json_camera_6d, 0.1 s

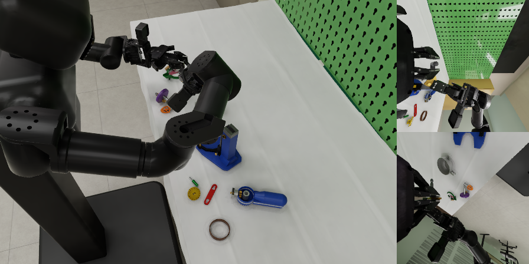R -49 -190 1148, -31 -15 94, -70 -64 -33, 5. L -57 -261 1185, 91 26 -32, -40 73 -55, 26. Camera 1050, 0 -61 -79
{"right": {"position": [-0.049, -0.190, 1.148], "rotation": [-0.645, 0.758, -0.097, -0.698, -0.635, -0.331], "gripper": 0.005}, "left": {"position": [-0.057, -0.261, 1.185], "rotation": [-0.091, -0.630, -0.771, -0.400, 0.732, -0.551], "gripper": 0.026}}

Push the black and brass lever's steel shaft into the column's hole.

{"right": {"position": [-0.049, -0.190, 1.148], "rotation": [-0.645, 0.758, -0.097, -0.697, -0.636, -0.331], "gripper": 0.000}, "left": {"position": [-0.050, -0.258, 1.184], "rotation": [-0.088, -0.628, -0.773, -0.402, 0.733, -0.549], "gripper": 0.026}}
